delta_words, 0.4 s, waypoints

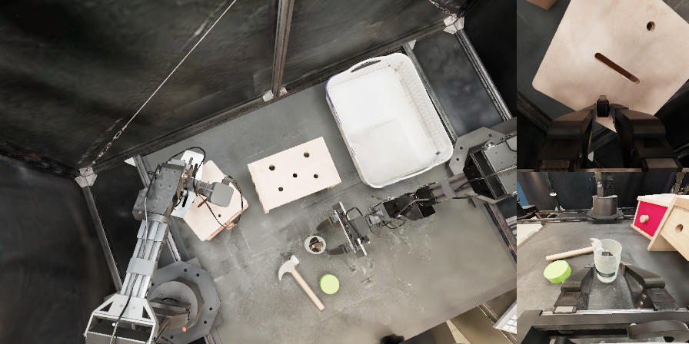R 160 1021 -21, -88 25 -40, -42 0 91, 46. L -170 936 120, 0 100 0, -28 0 -96, 14. Camera 1058, 0 99 17, 100 0 0

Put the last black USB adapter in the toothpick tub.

R right 2 down 3 away 1 tipright 1 close 45 L right 12 up 42 near 5 ccw 1 close 14
